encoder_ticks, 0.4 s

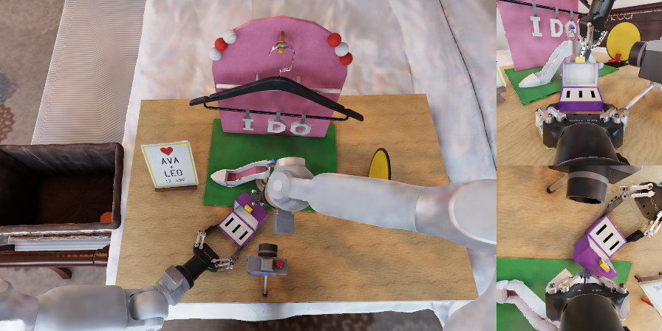R joints 44 77 -98 94 -13 14 -37, 477 61 137, 19 24 -95, -19 96 21, 0. L joints 12 -23 86 -112 -47 -30 -32, 385 129 84, 76 -55 -34, -59 -81 0, 92. Camera 167 26 1077, 40 8 -91, 14 -99 -2
2553,2919,937,3119,1895,2208,1632,0,2190,1791,3032,769,1511,1708,1686,92

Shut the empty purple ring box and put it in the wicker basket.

2560,2919,981,3171,1920,2177,1587,0,2190,1791,3032,769,1511,1708,1686,80
